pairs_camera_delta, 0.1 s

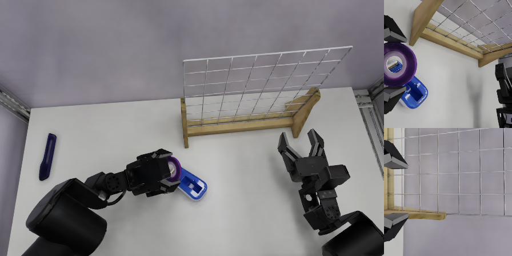R 280 17 723, -12 -89 45, 99 -11 4, 70. L -54 109 717, 63 -6 77, 29 94 -16, 69. Camera 816, 0 -37 -93

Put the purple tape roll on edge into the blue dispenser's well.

R: position x=+0 y=+0 z=+0 grip=+1 | L: position x=+7 y=+9 z=+2 rotation rx=+0.9 ry=+5.7 rz=-8.7 grip=-41
